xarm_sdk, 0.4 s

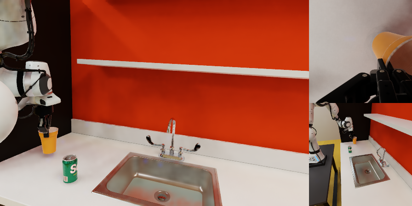R 503 341 242, 13 9 -99, 82 56 15, 5. Camera -95 -358 559, 95 27 -17, 28 -96 6
arm.set_servo_cartesian([502.8, 341.4, 242.4, 171.2, 0.0, 124.3])
arm.set_gripper_position(47)

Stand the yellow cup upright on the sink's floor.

arm.set_servo_cartesian([504.8, 324.8, 241.4, 171.1, -0.1, 123.6])
arm.set_gripper_position(2)
